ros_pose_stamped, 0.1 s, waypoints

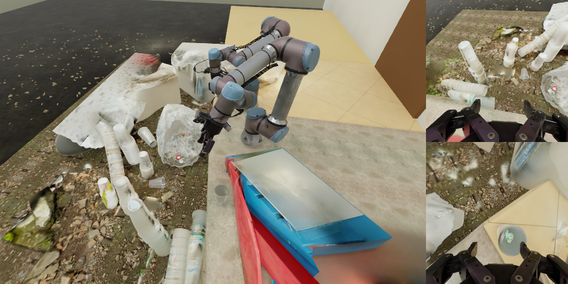R 251 -208 304, -9 -10 -99, -61 -78 13, 87. L 290 599 486, 43 17 -89, 16 -98 -11, 88. Camera 192 1258 1171, 5 -72 -69, -100 -6 0
right_pose: {position: {x: 0.2511, y: -0.2084, z: 0.3042}, orientation: {x: 0.943, y: -0.326, z: -0.025, w: 0.062}}
right_gripper: {position: 0.0873}
left_pose: {position: {x: 0.2895, y: 0.5989, z: 0.4859}, orientation: {x: -0.969, y: -0.067, z: -0.226, w: 0.073}}
left_gripper: {position: 0.0876}

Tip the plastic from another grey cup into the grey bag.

right_pose: {position: {x: 0.2511, y: -0.2084, z: 0.2892}, orientation: {x: 0.943, y: -0.327, z: -0.024, w: 0.064}}
right_gripper: {position: 0.0476}
left_pose: {position: {x: 0.2903, y: 0.5991, z: 0.4863}, orientation: {x: -0.969, y: -0.070, z: -0.227, w: 0.072}}
left_gripper: {position: 0.0875}
